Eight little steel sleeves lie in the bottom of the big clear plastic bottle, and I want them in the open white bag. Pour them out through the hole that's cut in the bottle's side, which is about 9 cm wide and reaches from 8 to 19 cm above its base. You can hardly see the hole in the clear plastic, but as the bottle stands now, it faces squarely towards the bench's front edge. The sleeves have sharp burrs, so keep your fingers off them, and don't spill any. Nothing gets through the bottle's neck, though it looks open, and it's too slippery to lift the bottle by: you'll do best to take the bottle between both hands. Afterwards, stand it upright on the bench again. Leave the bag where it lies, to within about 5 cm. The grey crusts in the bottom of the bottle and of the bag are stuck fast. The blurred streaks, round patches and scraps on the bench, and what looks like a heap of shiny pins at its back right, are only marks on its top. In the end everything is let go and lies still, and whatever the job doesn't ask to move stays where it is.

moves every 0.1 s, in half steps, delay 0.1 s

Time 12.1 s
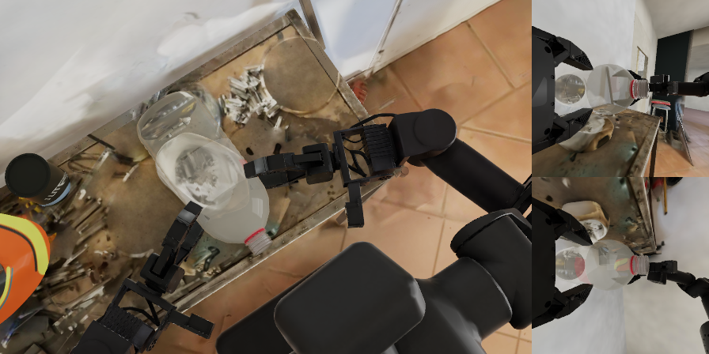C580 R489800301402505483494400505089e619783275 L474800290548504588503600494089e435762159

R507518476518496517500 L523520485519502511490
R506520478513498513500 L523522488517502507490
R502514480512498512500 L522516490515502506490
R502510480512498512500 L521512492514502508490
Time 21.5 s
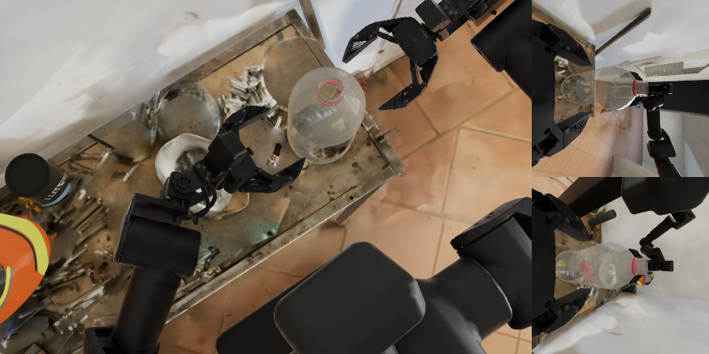C580 R539789339426542448443501582104e633754301 L514789322575542551556501417103e446783211

R518492513e507476509 L484492488
R519484516e510470511 L481486484
R525478517 L476476481
R518484513 L484484488
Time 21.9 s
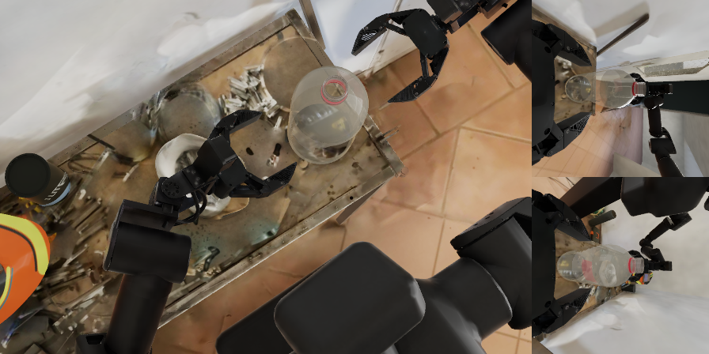C580 R544785342426542448443501582104e634751302 L509785319575542551556500417103e444782209

R507494509 L493494496
hold
hold
hold
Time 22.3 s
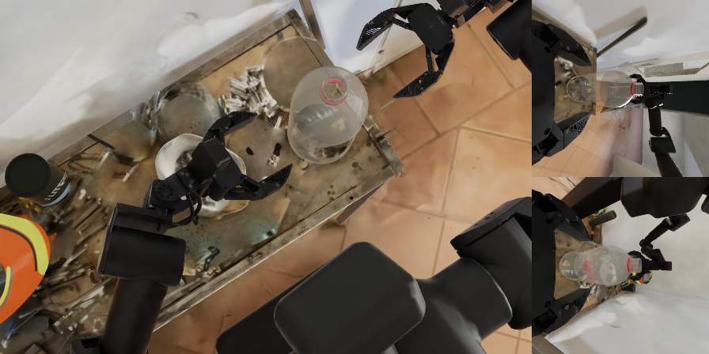C580 R544785343426542448443501582104e635749303 L509784319575542551556501417103e443781208

hold
hold
hold
hold
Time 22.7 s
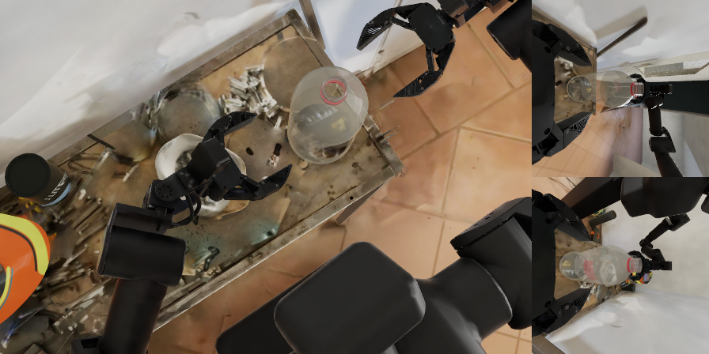C580 R544785343425542448443501582104e635749303 L508784318575542551556500417103e443781208

hold
hold
hold
hold
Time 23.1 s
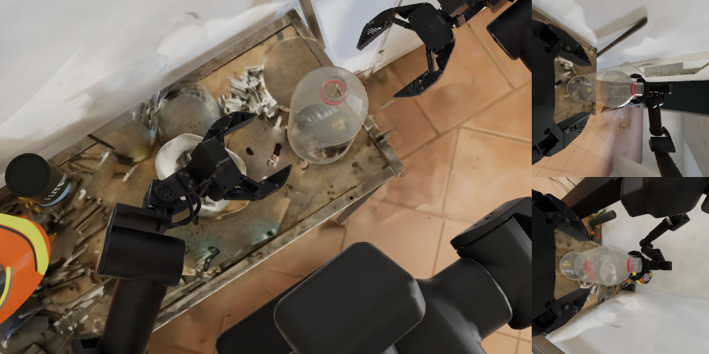C580 R544785343425542448443501582104e635749303 L508784318575542551556500417103e443781208

hold
hold
hold
hold
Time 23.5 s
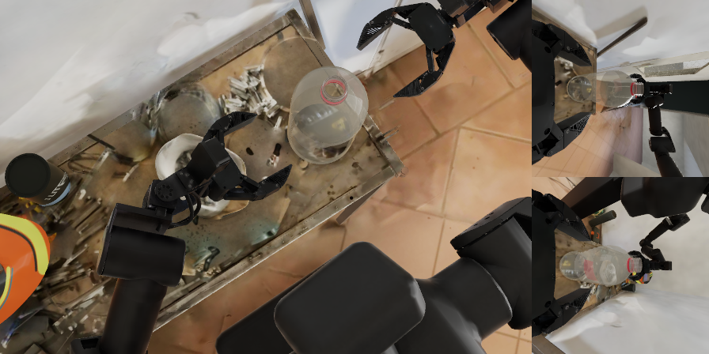C580 R544785343425542448443501582104e635749303 L508784318575542551556500417103e443781208

done
